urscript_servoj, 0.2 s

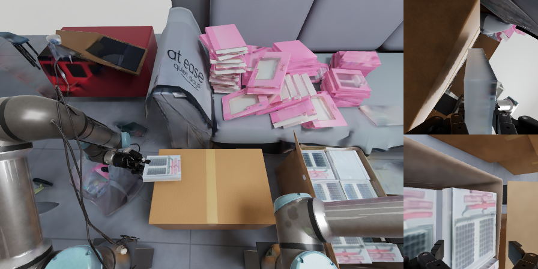R joints -3 -46 96 -90 -93 -93, 100 -719 -70, -2 77 -64, -2 64 77, 87. L joints 99 -37 106 -64 -159 -115, 391 250 -31, -20 -98 3, 50 -7 86, 37. Camera 67 -28 778, 53 2 -85, 2 -100 -1
servoj([-0.0470, -0.8009, 1.6729, -1.5692, -1.6250, -1.6154]) # right
rq_move(2) # right
servoj([1.7275, -0.6427, 1.8450, -1.1145, -2.7768, -2.0103]) # left
rq_move(147) # left

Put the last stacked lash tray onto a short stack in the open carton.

servoj([-0.0452, -0.8438, 1.6671, -1.5205, -1.6238, -1.6141]) # right
rq_move(0) # right
servoj([1.7408, -0.7104, 1.9422, -1.1503, -2.8142, -2.2474]) # left
rq_move(255) # left
